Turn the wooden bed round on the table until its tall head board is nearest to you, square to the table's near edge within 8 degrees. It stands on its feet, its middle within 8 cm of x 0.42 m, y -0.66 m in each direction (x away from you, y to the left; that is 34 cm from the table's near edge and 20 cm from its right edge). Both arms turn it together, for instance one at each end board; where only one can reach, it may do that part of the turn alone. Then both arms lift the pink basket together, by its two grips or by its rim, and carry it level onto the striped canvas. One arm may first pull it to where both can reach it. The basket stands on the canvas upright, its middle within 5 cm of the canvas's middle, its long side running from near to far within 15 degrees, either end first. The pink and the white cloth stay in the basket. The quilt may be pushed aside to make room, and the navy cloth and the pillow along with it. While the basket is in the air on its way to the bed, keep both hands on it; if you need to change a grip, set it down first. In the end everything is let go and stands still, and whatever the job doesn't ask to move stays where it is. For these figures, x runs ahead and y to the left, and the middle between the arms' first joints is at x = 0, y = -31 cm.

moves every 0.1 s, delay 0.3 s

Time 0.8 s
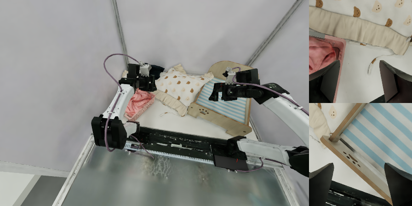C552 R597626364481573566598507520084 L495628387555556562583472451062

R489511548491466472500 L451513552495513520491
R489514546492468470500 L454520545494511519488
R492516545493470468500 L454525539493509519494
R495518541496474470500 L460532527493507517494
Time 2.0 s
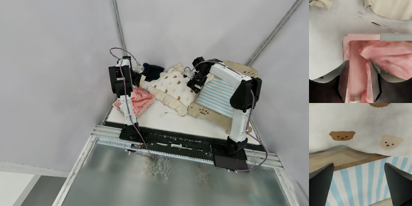C552 R587647404503594534553470579084 L464656422536587532579490439034

R495494504503498499500 L494495505503501502500
R494494504503498499500 L494496505503501502500
R494494504503498499500 L494496504502501502500
R495494504503498499500 L495496504
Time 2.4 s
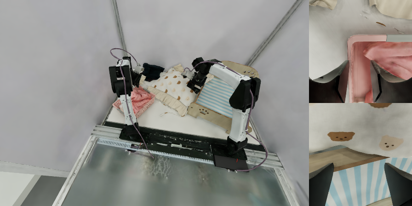C552 R587647404504594534552469580084 L463657423535588533579492439034

R497495504 L496496504
R499497504 L498496503
R500498502 L500498501
hold
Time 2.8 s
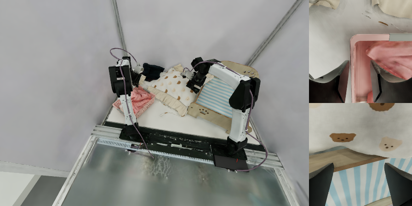C552 R586646404504594535550468580084 L461657424534588534578494438034

L501502498
L501501498
L501501498
hold
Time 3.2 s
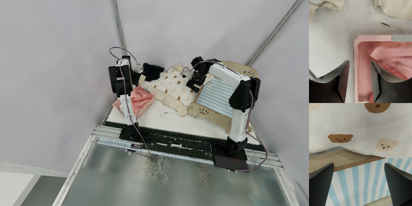C552 R586645405504593537550466580084 L461656425533588535578495438034

hold
hold
hold
hold
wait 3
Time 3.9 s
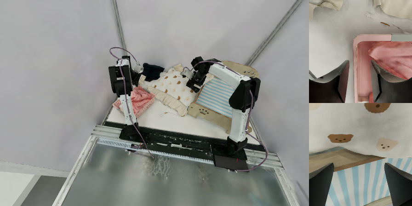C552 R586645405504593537550466580084 L461656425533588535578495438034

R500504500 L499504500
R500506500 L497508501
R500510500 L494516502500501499500
R500515499 L492525503
R501521497 L492533502
R501524496 L496537501
R501523497 L500532501
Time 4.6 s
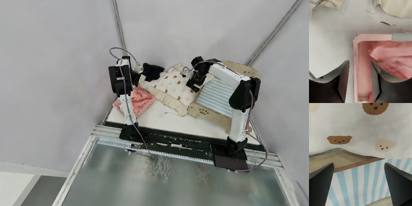C552 R585646406504593538550466579084 L460657425533588534578494438034

R500521498 L501525504503502499500
R500519499 L501516505504502499500
R500517499 L502511504503502499500
R500514498 L502509502503501499466
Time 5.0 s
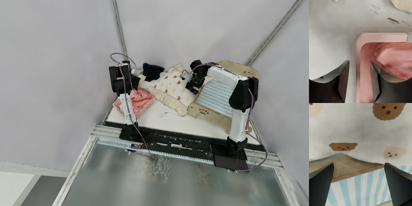C552 R586652405504593536550467580084 L458666424533589532578493438034

R500513497 L502509501502501499466
R498513497499499502500 L503507499501501499478
R495512496498498503500 L502505500
R488512499498496505500 L500504500502500499500
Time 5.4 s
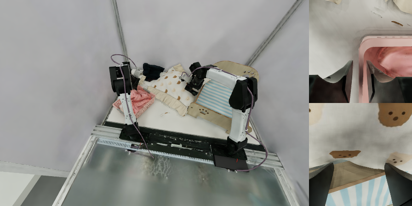C552 R586655406505593538550465579084 L458668425533588534578495438012

R482514502498494508500 L497502500502498499500
R474518505498492511500 L491502499502494498498
R468522507497490513500 L485503499503490498498
R464525509497489514500 L475503497503483498498
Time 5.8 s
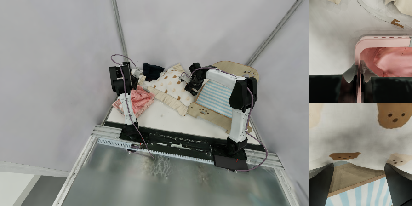C552 R585656407504592539550464579084 L458668425533588534578494438003

R460526510497488515500 L468503495503478499498
R458526510497487516500 L464503492503474500498
R457525508496487517500 L463503490502472500498
R455522510497486518500 L463503487501471500498
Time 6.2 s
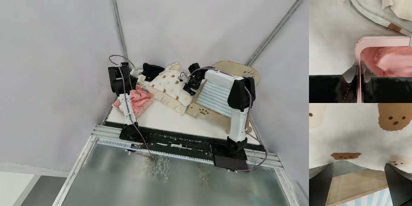C552 R581659411497592540548466581084 L455668425533587537582494443003

R452523509497486519500 L462503486501470501498
R451522509497485519500 L463503483501470501498
R451521506496485519500 L464503480501470501498
R451518504495485518500 L465503478500470501498
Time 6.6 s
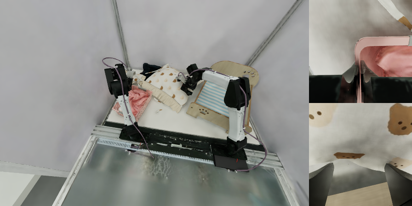C552 R575663415487591540546469584084 L446668423525585546592493462003

R451516502496485517500 L466503476500470501498
R451515500496485517500 L467503474500469502498
R451516498496485516500 L469503472500469502498
R450516498496484516500 L471503470500469502498
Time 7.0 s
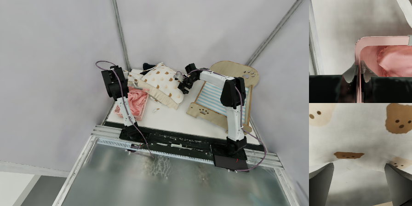C552 R567665421475587541542471586084 L437668419514584552599493484003

R450516498496484516500 L471502469500469502498
R450516498496484516500 L474502471501472502498
R451516497496484515500 L477502473501474502498
R453516496495484515500 L482502479501479503530
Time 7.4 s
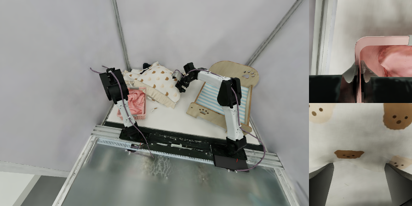C552 R559665426464583542538472588084 L430668412501584554599493508003

R454517494495485514500 L486502483501483503530
R460518491494486512500 L489503488501488503525
R465516488494488510500 L492498495503492502500
R475510484493489508500 L493488501505495503500
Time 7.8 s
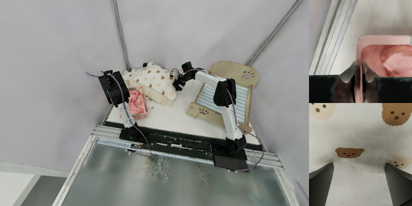C552 R551664431452577542533472590084 L426669405490585552596494528018

R483505482493491507500 L494481502505496503500
R495492478493492506500 L494465502505497503500
R505480475493493505500 L494451502505497503500
R520465471493496504500 L500435501505497502500
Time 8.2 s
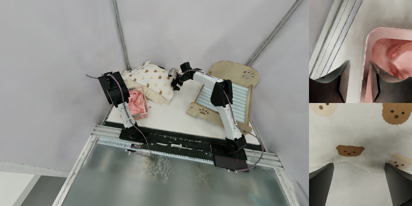C552 R546665432446574540530473591084 L424671402487586549594495533032

R535450467493500504500 L507427498504497502500
R553442468493510502494 L527431490500496500500
R568437472495518502494 L544439483497496499500
R581443471494529501488 L566453477493495497507
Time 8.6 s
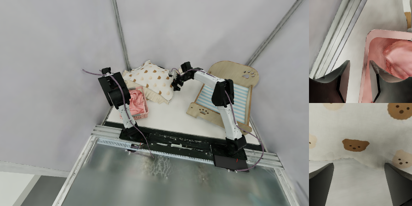C552 R546663428444575534527477594084 L423660404485584552594496534032

R588455468491537500492 L576462471491493496507
R592464466488542500487 L582474467488488495506
R593468467487545501492 L584482465487485495500
R595471465487546502487 L585491464486482495500
